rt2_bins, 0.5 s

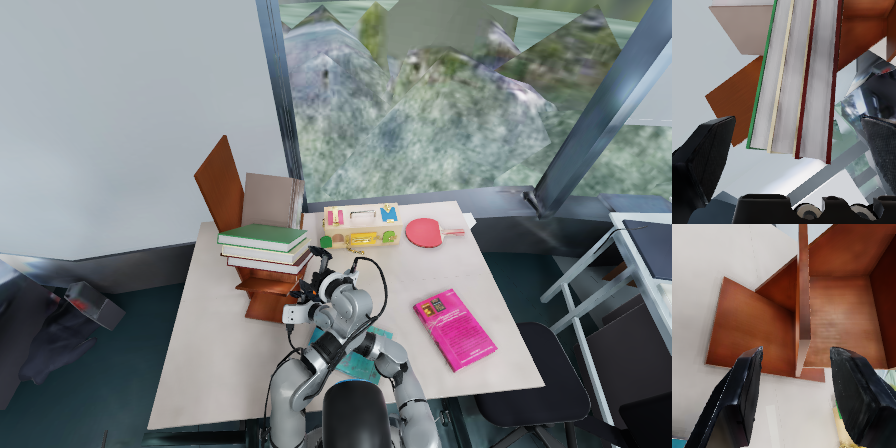R 383 164 194, 56 71 -43, 72 -16 67, 43. L 348 90 438, 76 59 -29, -53 30 -79, 83. Camera -43 20 1044, 65 0 -76, -4 -100 -3

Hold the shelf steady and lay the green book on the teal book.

0 136 138 123 128 127 128 127 128 128 128 128 128 128 0
